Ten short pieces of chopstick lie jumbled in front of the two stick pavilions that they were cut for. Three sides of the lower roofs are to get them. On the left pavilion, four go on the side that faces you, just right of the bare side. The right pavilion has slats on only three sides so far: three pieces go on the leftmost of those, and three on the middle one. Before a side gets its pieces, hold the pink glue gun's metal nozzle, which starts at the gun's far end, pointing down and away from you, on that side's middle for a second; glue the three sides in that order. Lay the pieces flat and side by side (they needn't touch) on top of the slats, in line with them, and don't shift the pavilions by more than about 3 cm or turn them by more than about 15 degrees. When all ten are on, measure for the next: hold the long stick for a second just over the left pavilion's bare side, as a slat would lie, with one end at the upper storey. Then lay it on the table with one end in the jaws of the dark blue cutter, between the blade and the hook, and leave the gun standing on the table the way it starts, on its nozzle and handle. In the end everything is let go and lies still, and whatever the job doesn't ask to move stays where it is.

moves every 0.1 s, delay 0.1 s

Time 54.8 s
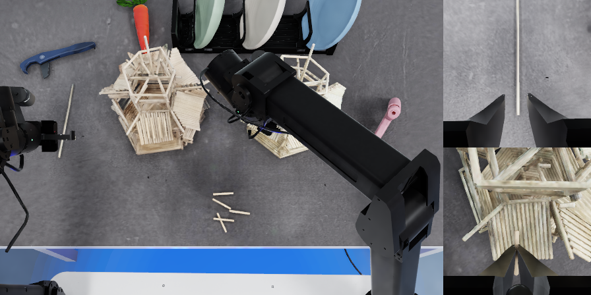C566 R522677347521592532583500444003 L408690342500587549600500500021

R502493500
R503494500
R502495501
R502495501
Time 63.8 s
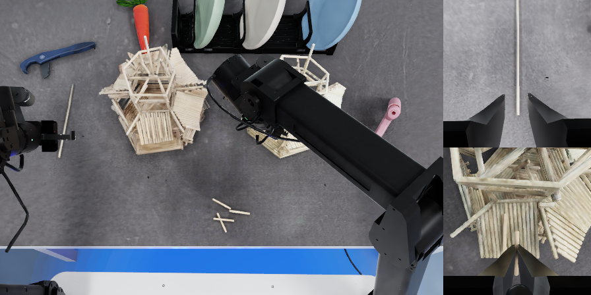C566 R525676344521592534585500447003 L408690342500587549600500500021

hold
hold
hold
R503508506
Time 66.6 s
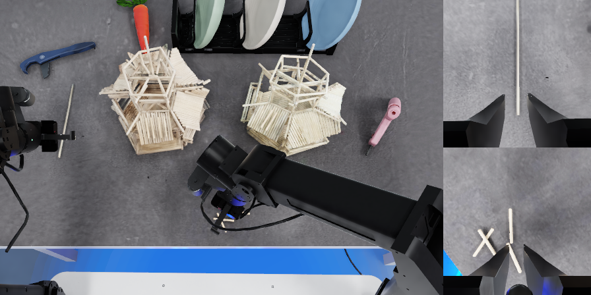C566 R505697309484598511551498586013 L408690342500587549600500500021

R496500498
R497500497
R497500497
R497500498
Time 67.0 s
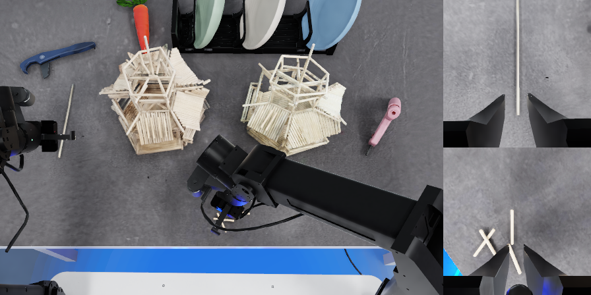C566 R504697309484598511549498587013 L408690342500587549600500500021

R499500498
hold
hold
hold
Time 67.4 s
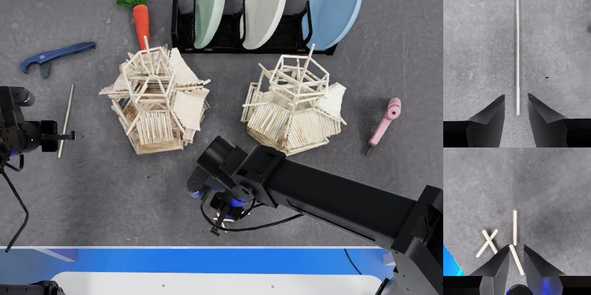C566 R504697308483598510549500587013 L408690342500587549600500500021

hold
R496509502
R492519504
R492525504
R493524504
R495519503
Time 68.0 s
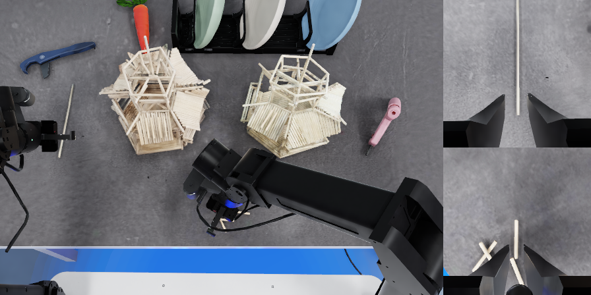C566 R501704309483598510548500588013 L408690342500587549600500500021

R498516501
R499509500
R500504500
R500502500500501500486
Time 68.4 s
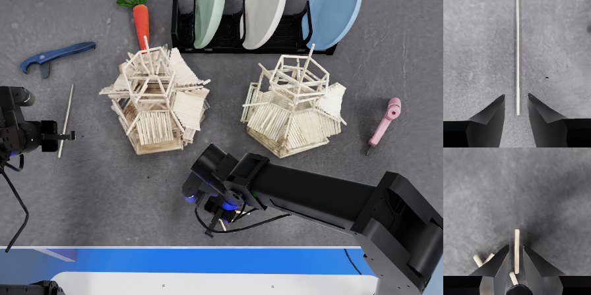C566 R501709310482598510548500588013 L408690342500587549600500500021

R500502500499501500486
hold
hold
hold
hold
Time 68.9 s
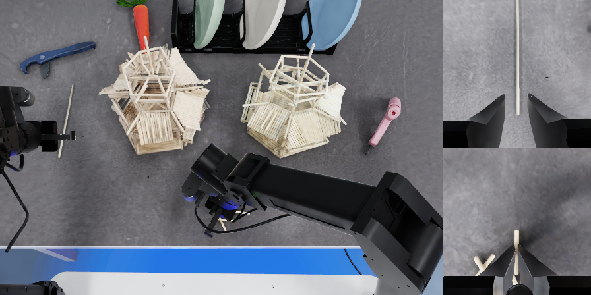C566 R500709310482598510549500587003 L408690342500587549600500500021

hold
hold
R502486501500502500498
R502471501501503500498
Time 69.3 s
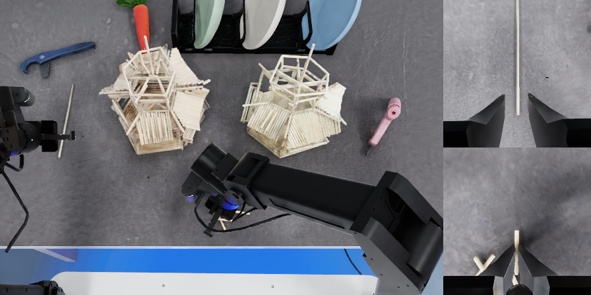C566 R501708309482598509549500587003 L408690342500587549600500500021

R511460510504521501498
R519458520508538502498
R527463524509550501498
R528466526509553501498
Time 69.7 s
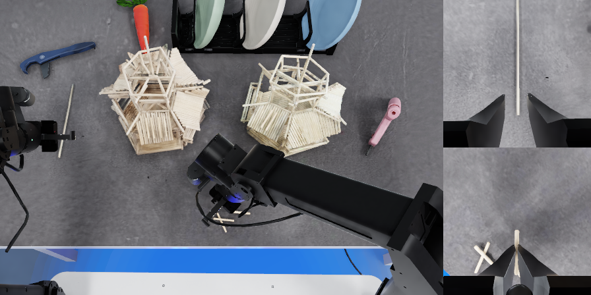C566 R504696313485597518572499569003 L408690342500587549600500500021

R528467525510554501498
R530467525510554501498
R531466526510554501498
R532466527511554501498
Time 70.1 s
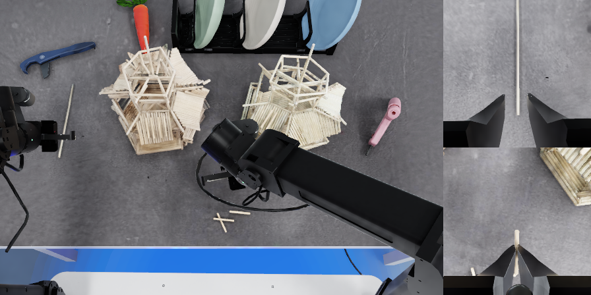C566 R513685322500595532599496511003 L408690342500587549600500500021

R534471534510549500498
R535476540509543500498
R529485541506526499498
R522492537504511498498
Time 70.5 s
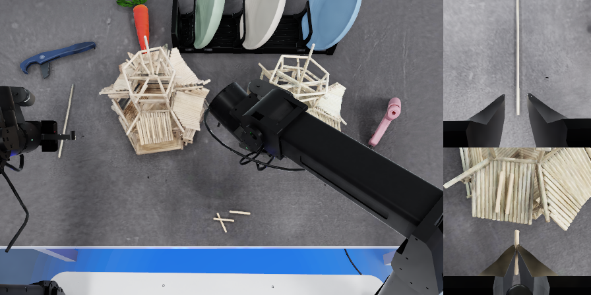C566 R523677335517592536589501455003 L408690342500587549600500500021

R512496522502502498498
R506495509502499498498
R502494502
R502494502
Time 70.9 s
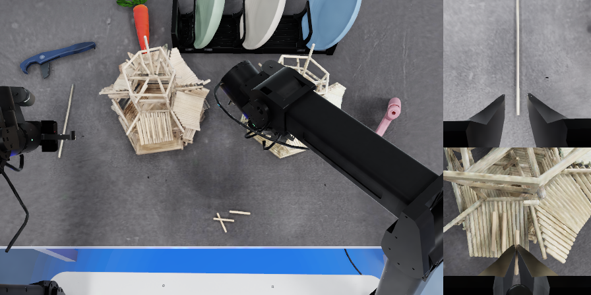C566 R527677342520591535586500450003 L408690342500587549600500500021

R502495502
R502495502
R502495502
R502496502
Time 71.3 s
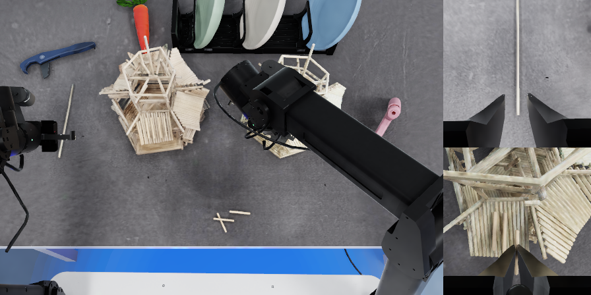C566 R527676343520591536587501450003 L408690342500587549600500500021

R501497501
hold
hold
hold
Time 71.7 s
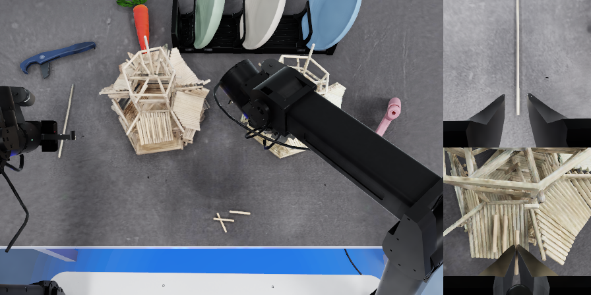C566 R527675343521591537587500450003 L408690342500587549600500500021

hold
R504508506
R507516511
R506520511
R503520506
R500512502
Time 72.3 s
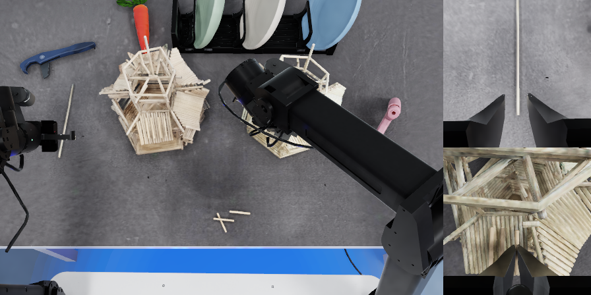C566 R529679346521590538587501450003 L408690342500587549600500500021

R500507501
R500504500499500500514
R500504499499500500507
R498493492
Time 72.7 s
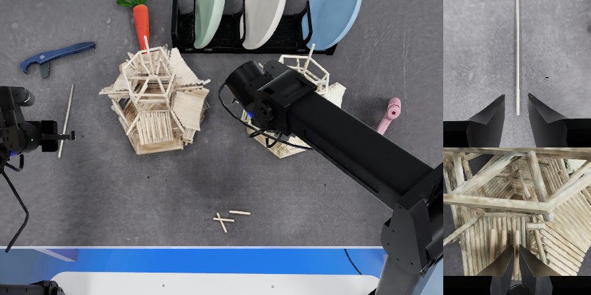C566 R529681347521590538587501450005 L408690342500587549600500500021

R495482484
R490485465499495500500
R486494450499490500500
R485508451496474498505
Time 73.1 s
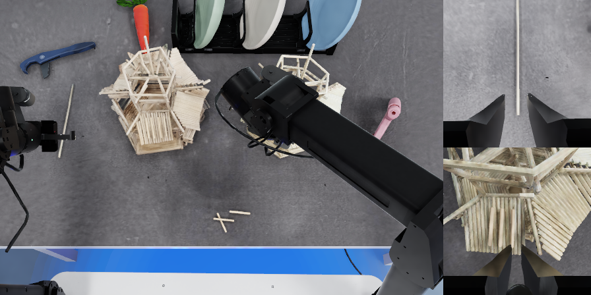C566 R527676338519590538589500455009 L408690342500587549600500500021

R486515461494461497505
R485518473494453498500
R484519477494450498500
R484519479493449498500
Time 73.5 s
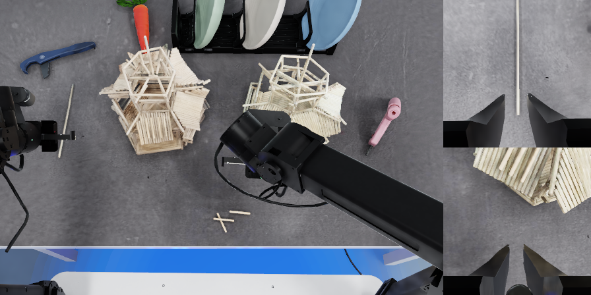C566 R523681324508592538600495492013 L408690342500587549600500500021

R484518479493448498500
R484518479493448499500
R485518479494448499500
R485518478494448499500
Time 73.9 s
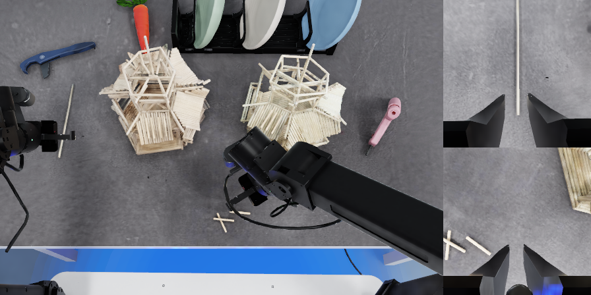C566 R519689315489596526580493559013 L408690342500587549600500500021

R486518477493448499500
R487518478493451499500
R488517479493455500500
R492510486495472501500
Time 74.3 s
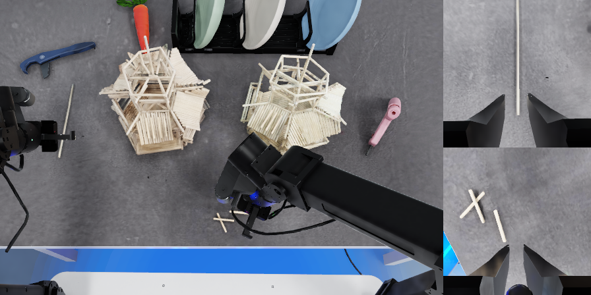C566 R515696307482598509531497595013 L408690342500587549600500500021

R495503492497487502500
R496499496499496502500
R496499497
R496499497
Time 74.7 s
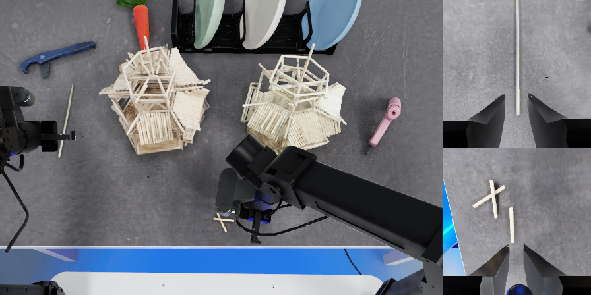C566 R515698305482598504515499599013 L408690342500587549600500500021

R496499497
R497499498
R498499499
hold
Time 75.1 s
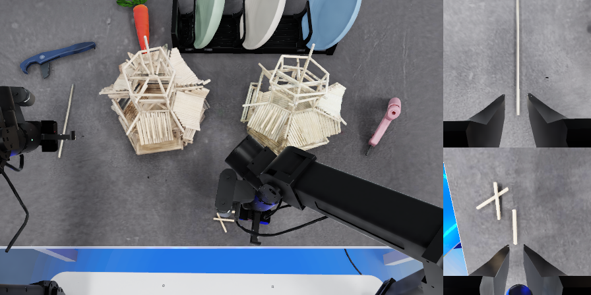C566 R514697304481598503514500599013 L408690342500587549600500500021

hold
hold
R495510501500498500500
R491519501500497500500
R491525500500496500500
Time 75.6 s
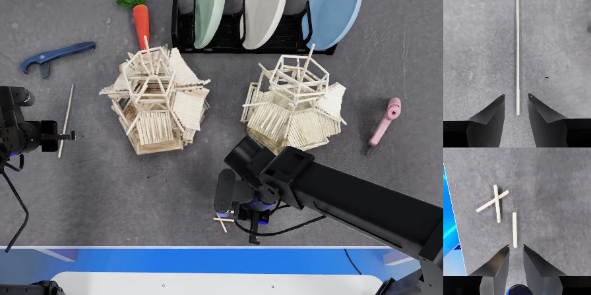C566 R513698305480598503514500599013 L408690342500587549600500500021

R493525499500496500500
R497521499
R499518499
R501511499
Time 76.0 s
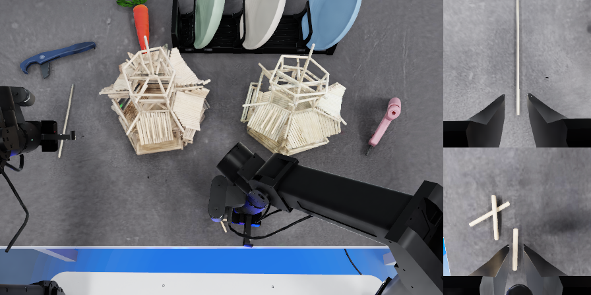C566 R510707305480598502509500600013 L408690342500587549600500500021

R501506499
R502503499499500500486
R502503498499500499486
R502503498
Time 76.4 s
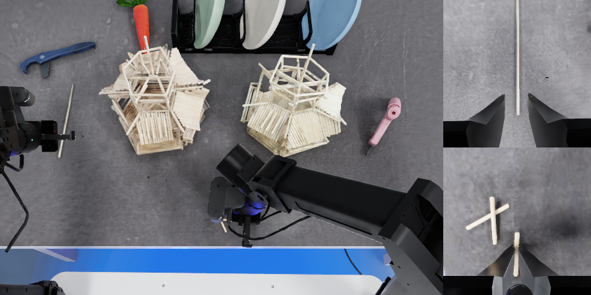C566 R510708305479598502509499600004 L408690342500587549600500500021

R502503498
R503503498
R503503498
R502502498
R502502499
R503490499
R503477500500501500498
R515464508501512502498
R524457519504523505498
